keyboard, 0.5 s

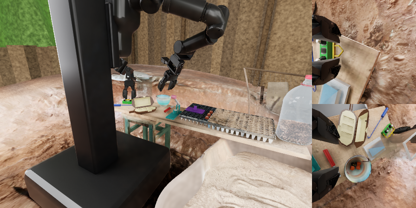R 62 291 1157, -28 85 44, 84 -1 55, 60. L -233 423 1372, -4 97 -24, 99 0 -15, 41. Camera 447, 0 32 95, 100 0 0

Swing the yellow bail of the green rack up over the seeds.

R> a1 r15 s55 i7 q1 j4 L> a1 x41
